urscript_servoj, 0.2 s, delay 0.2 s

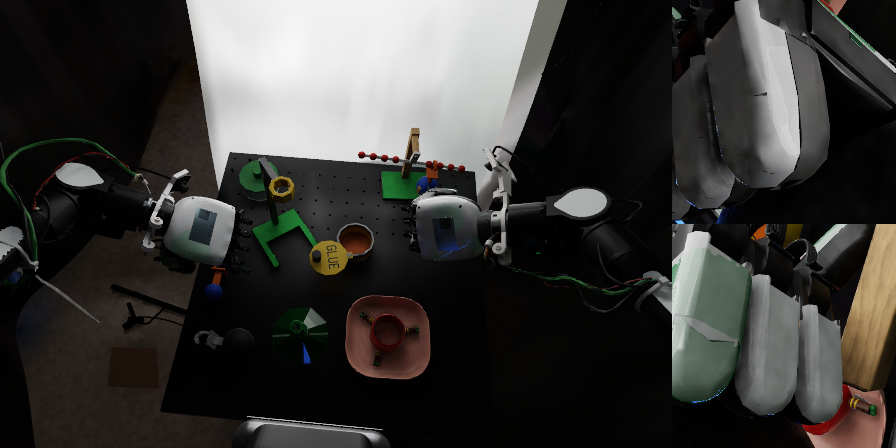R joints -21 -68 95 -100 62 -36, 532 -163 87, 22 0 -98, 7 -100 2, 17, tips 39 93 68, 39 51 73, 24 75 5, 40 72 -8, 55 71 -20. L joints 30 -69 105 94 -77 5, 445 202 48, -26 -1 -97, -1 -100 1, 58, tips 16 -113 82, 16 -29 86, 14 -73 18, 31 -74 7, 48 -74 -3. Camera 138 -16 740, 51 3 -86, 7 -100 1
servoj([-0.3587, -1.1850, 1.6581, -1.7448, 1.0773, -0.6300]) # right
rq_move(211) # right
set_thumb([0.039, 0.093, 0.068]) # right
set_index([0.039, 0.051, 0.073]) # right
set_middle([0.024, 0.075, 0.005]) # right
set_ring([0.040, 0.072, -0.008]) # right
set_little([0.055, 0.071, -0.020]) # right
servoj([0.5216, -1.1960, 1.8363, 1.6354, -1.3511, 0.0858]) # left
rq_move(99) # left
set_thumb([0.016, -0.113, 0.082]) # left
set_index([0.016, -0.029, 0.086]) # left
set_middle([0.014, -0.073, 0.018]) # left
set_ring([0.031, -0.074, 0.007]) # left
set_little([0.048, -0.074, -0.003]) # left

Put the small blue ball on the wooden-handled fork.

rq_move(255) # right
set_thumb([0.039, 0.092, 0.068]) # right
set_index([0.039, 0.050, 0.073]) # right
servoj([0.5870, -1.1685, 1.7657, 1.5938, -1.3071, 0.1363]) # left
rq_move(107) # left
set_thumb([0.016, -0.114, 0.083]) # left
